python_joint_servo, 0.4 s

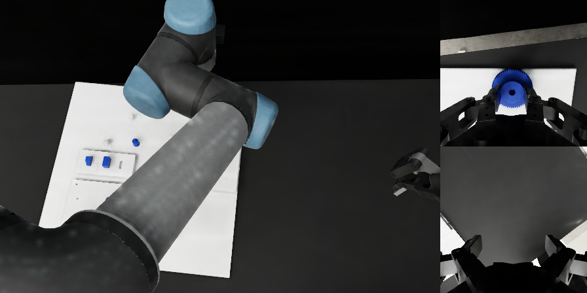R joints -203 -116 115 -90 -91 17, 337 -254 309, 1 -2 -100, -65 -76 1, 85. L joints -208 -56 92 -126 -90 -21, 641 57 41, 0 0 -100, -12 -99 0, 31. Camera 224 19 848, 36 -1 -93, -2 -100 0
right.servo_j([-3.550, -2.023, 2.007, -1.574, -1.587, 0.303])
right.gripper.move(0.085)
left.servo_j([-3.639, -0.976, 1.607, -2.203, -1.571, -0.369])
left.gripper.move(0.031)

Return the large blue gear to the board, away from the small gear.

left.servo_j([-3.639, -0.972, 1.610, -2.211, -1.572, -0.369])
left.gripper.move(0.000)
